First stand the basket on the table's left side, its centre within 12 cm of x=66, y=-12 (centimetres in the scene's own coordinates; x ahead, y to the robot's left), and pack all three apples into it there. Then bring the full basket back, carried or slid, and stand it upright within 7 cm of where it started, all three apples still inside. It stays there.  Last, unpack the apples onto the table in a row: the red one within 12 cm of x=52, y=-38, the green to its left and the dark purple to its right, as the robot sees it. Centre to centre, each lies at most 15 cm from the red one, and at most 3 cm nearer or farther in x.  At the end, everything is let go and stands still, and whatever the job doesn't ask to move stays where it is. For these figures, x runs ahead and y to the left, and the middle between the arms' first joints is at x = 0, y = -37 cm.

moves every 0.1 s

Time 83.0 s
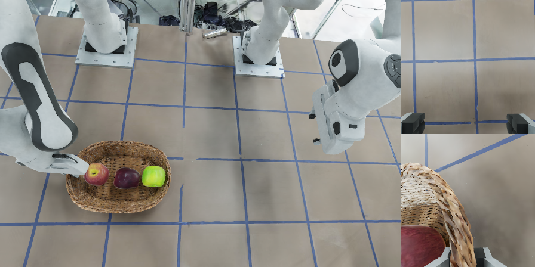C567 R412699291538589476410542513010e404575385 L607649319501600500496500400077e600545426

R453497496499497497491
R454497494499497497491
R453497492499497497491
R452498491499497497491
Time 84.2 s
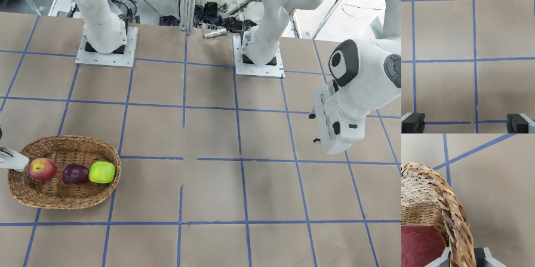C567 R369697294537590477410541514010e388577388 L607649319501600500496500400077e600545426

R450504484498496496491
R453504484498496496491
R456504484498497496491
R461505485498497496491
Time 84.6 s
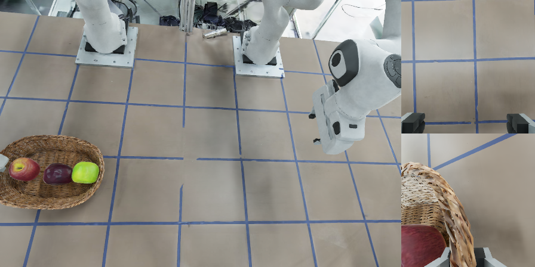C567 R355697294538590477410541514010e383581388 L607649319501600500496500400077e600545426

R465505485498497496491
R470505485498496497491
R473504485498496497491
R475504486498496497491
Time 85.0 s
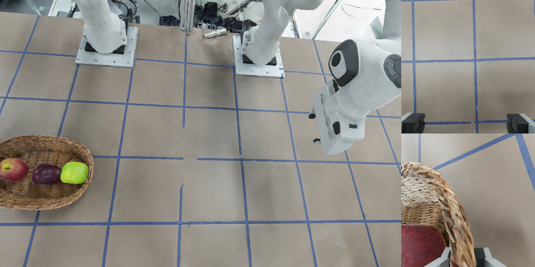C567 R347697293538590477410541513010e379584388 L607649319501600500496500400077e600545426

R476504487498497497491
R476504487498497496491
R476504488498497496491
R475504488498497497491
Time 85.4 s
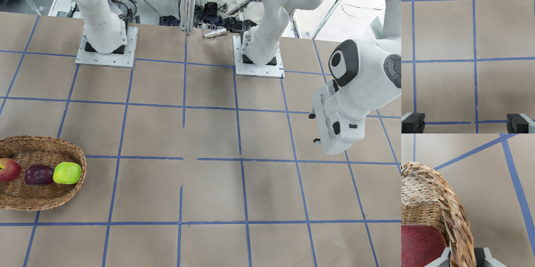C567 R341697293538590477410541514010e377586387 L607649319501600500496500400077e600545426

R475504488498497497491
R478505488497497497491
R480506488497496497491
R483507489498496497491
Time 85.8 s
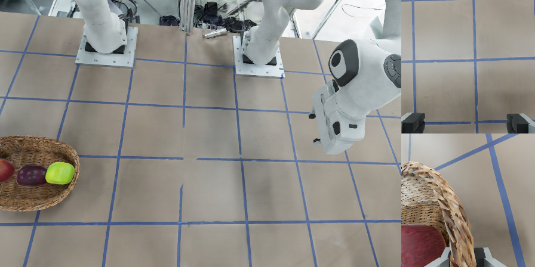C567 R336698293538590477410542514010e375589387 L607649319501600500496500400077e600545426

R484507489498496497491
R485508489498497497491
R485508490498497497491
R485509490498497497491
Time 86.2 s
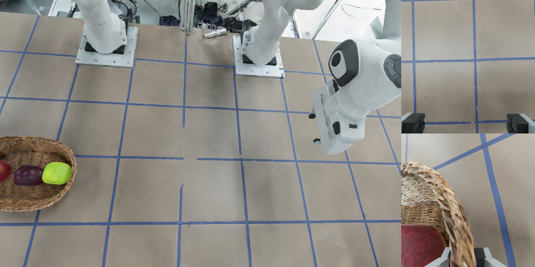C567 R333699293538590477410542514010e373591387 L607649319501600500496500400077e600545426

R485509490498497497491
R487508490498497497491
R490506491498497498491
R492505491497497498491
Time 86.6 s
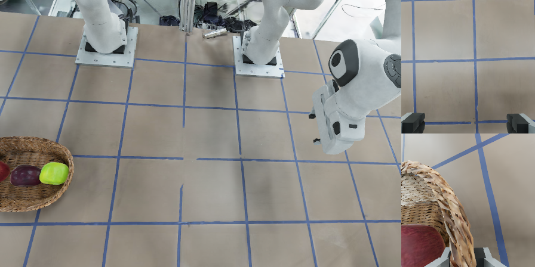C567 R331700292539589477410542514010e372593387 L607649319501600500496500400077e600545426

R493504491497496498491
R493504491497497498491
R493504491498497498491
R494503491498497498491
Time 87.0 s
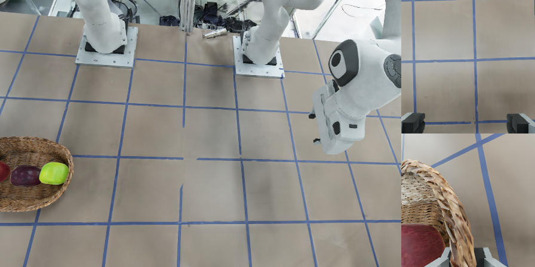C567 R331701293540589478411543513010e371594386 L607649319501600500496500400077e600545426

R494500491497498499491
R495497491497499500491
R496495492
R498496494
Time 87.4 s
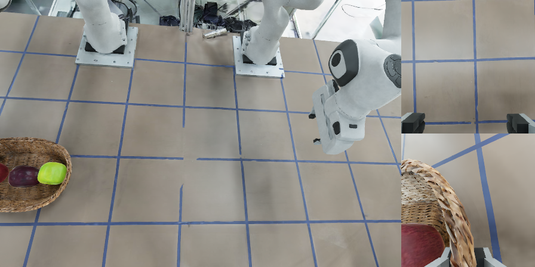C567 R330702291541588478411544510010e370597386 L607649319501600500496500400077e600545426

R500496496
R501496497
R501497499
R501498500
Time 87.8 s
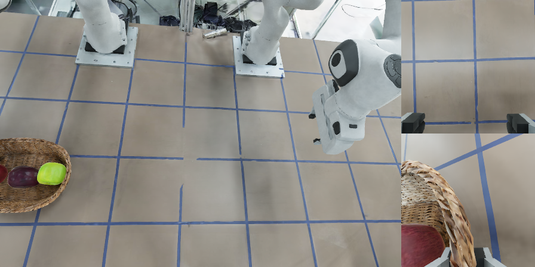C567 R329701290541588477411544510010e370597386 L607649319501600500496500400077e600545426

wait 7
R501499501500500500521
R501499501500500500521
R501499501500500500520
R501500502
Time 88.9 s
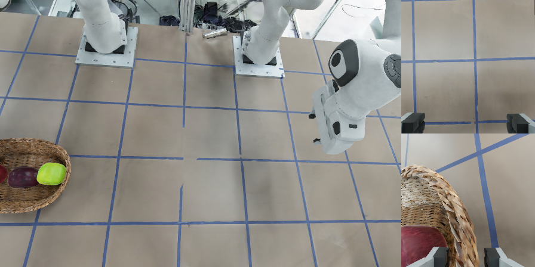C567 R329700290541588476411544510031e370597386 L607649319501600500496500400077e600545426

R502501502
R502502503
R502502503
R501502502
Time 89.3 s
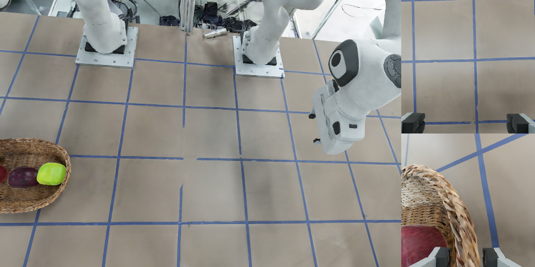C567 R329701290541588476411545510029e370597386 L607649319501600500496500400077e600545426

R500500502
hold
R494486505
R488473508
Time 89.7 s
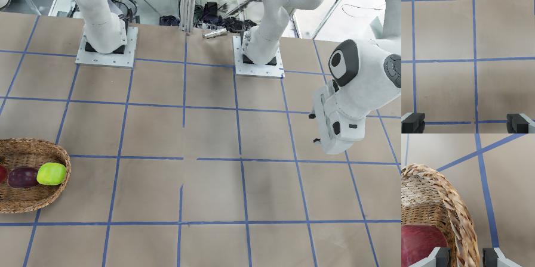C567 R329700290541588476411544510029e370596387 L607649319501600500496500400077e600545426

R488463510501499501540
R491457513501497501540
R497467512501488503535
R502479511501480505514
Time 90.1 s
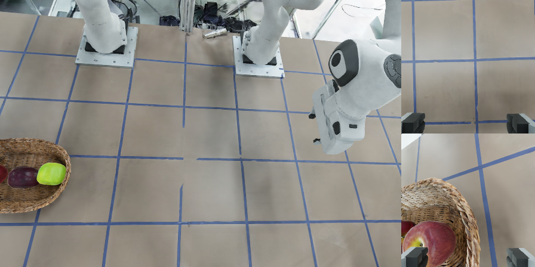C567 R326688291540588475410542506075e370590389 L607649319501600500496500400077e600545426

R505491509501475507500
R506498508501473508500
R507501505500472508500
R507500503500471509500
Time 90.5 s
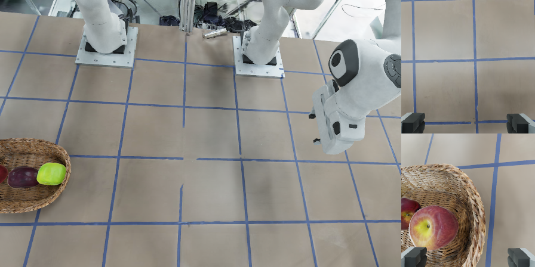C567 R327687293538591483408535483076e371589389 L607649319501600500496500400077e600545426

R507498502499470509500
R506497501499470509500
R506496501500471509500
R506496501500471509500
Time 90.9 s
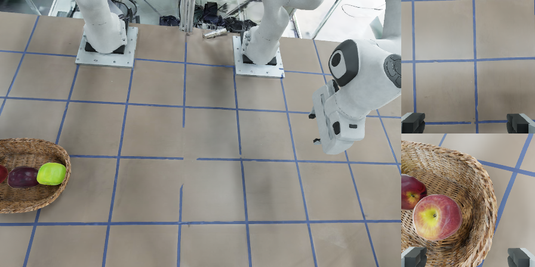C567 R329687293532594490414525456076e373588389 L607649319501600500496500400077e600545426

R507497501500471509500
R507498501500471508500
R507499501500471509500
R507499502500471509500
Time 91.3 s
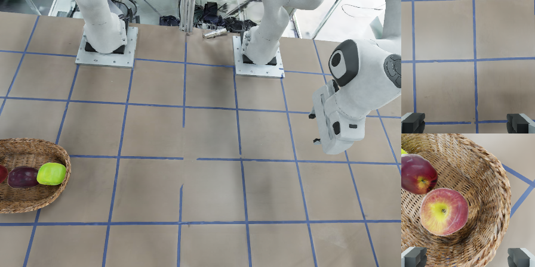C567 R332686292526596496427517433076e375587388 L607649319501600500496500400077e600545426

R508499502499471509500
R508499502499471510500
R507499501498472510500
R507499501498472511500
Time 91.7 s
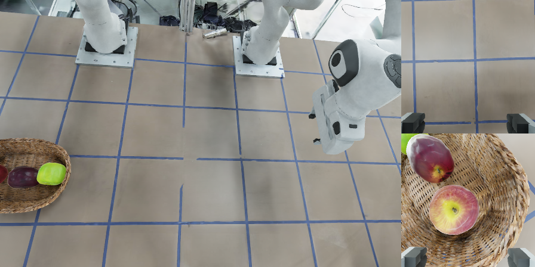C567 R335686292519598501448510415076e378586387 L607649319501600500496500400077e600545426

R507499501498472510500
R507499502498472510500
R506499502498473510500
R506499502498473511500
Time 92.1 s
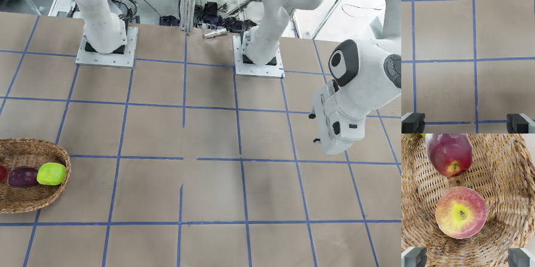C567 R337686291510600501472504404076e380583388 L607649319501600500496500400077e600545426

R505499502498474510500
R506499502498475510500
R503499502499482507500
R500499503500489505500
